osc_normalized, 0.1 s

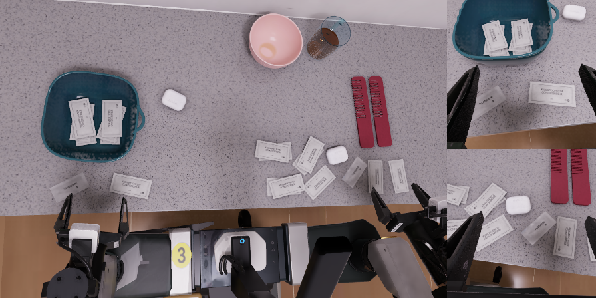R 148 -311 201, 84 9 -54, 12 -99 1, 94. L 141 321 172, 92 -6 -38, -9 -99 -6, 95. Camera 152 197 857, 14 -18 -97, -2 -98 18

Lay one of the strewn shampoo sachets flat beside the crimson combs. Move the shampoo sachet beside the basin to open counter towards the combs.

[0.034, -0.018, -0.020, -0.019, 0.071, -0.021, -0.86, 0.014, -0.008, -0.018, -0.073, 0.089, 0.032, -0.87]
